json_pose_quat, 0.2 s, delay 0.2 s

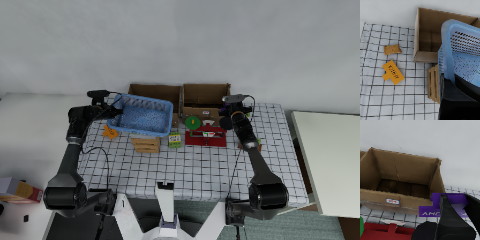R 431 -260 281, 86 -1 -51, 11 -97 20, 26. L 332 278 302, 62 -13 -78, 1 -98 18, 5. Camera -155 -40 1026, 54 3 -84, 7 -100 2
{"right": {"position": [0.431, -0.260, 0.281], "rotation": [0.061, 0.863, 0.097, 0.492], "gripper": 0.026}, "left": {"position": [0.332, 0.278, 0.302], "rotation": [0.082, 0.942, 0.034, 0.325], "gripper": 0.005}}

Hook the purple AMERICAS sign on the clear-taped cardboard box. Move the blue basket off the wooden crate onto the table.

{"right": {"position": [0.439, -0.242, 0.237], "rotation": [-0.010, 0.893, 0.020, 0.449], "gripper": 0.000}, "left": {"position": [0.332, 0.279, 0.302], "gripper": 0.000}}
